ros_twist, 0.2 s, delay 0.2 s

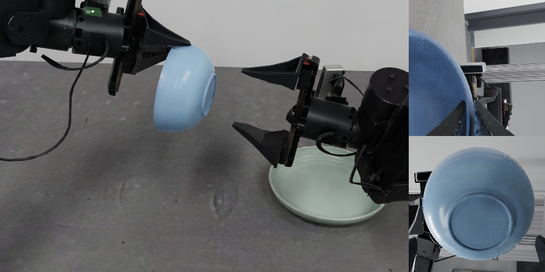R 308 -78 217, 24 96 12, 2 12 -99, 84. L 329 12 288, 34 -90 -27, -5 -31 95, 4. Camera -338 -62 592, 83 5 -56, 6 -100 0

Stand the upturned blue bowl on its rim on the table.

right_twist: {linear: {x: 0.010, y: 0.067, z: -0.003}, angular: {x: 0.05, y: -0.03, z: -0.04}}
right_gripper: {position: 0.084}
left_twist: {linear: {x: 0.001, y: 0.000, z: 0.002}, angular: {x: 0.00, y: 0.00, z: 0.00}}
left_gripper: {position: 0.000}
